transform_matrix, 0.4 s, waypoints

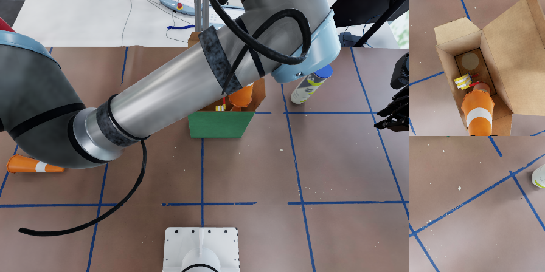R 409 -508 320, 0 0 -100, 86 -52 0, 41. L 525 -135 429, 0 1 -100, 93 -37 -1, 22. Camera 188 -8 796, 35 -1 -94, -2 -100 1
right matrix: 0.515 0.857 0.002 0.409 0.857 -0.515 -0.001 -0.508 0.000 0.002 -1.000 0.320; gripper: 0.041
left matrix: 0.370 0.929 -0.004 0.525 0.929 -0.370 0.010 -0.135 0.008 -0.007 -1.000 0.429; gripper: 0.022

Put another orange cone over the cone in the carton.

right matrix: 0.516 0.857 0.002 0.409 0.857 -0.516 0.000 -0.508 0.001 0.002 -1.000 0.320; gripper: 0.040
left matrix: 0.372 0.928 -0.001 0.541 0.928 -0.372 0.007 -0.136 0.005 -0.004 -1.000 0.431; gripper: 0.000
